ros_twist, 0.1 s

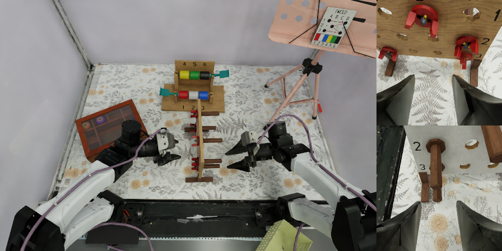R 171 -106 132, -3 96 -27, 100 3 -1, 45. L 198 83 160, 22 -92 -33, -97 -18 -15, 51. Camera -125 44 896, 50 0 -87, 1 -100 1

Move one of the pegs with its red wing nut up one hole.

right_twist: {linear: {x: 0.000, y: 0.000, z: 0.000}, angular: {x: 0.00, y: 0.00, z: 0.00}}
right_gripper: {position: 0.045}
left_twist: {linear: {x: -0.013, y: -0.011, z: -0.008}, angular: {x: 0.01, y: 0.05, z: -0.09}}
left_gripper: {position: 0.052}
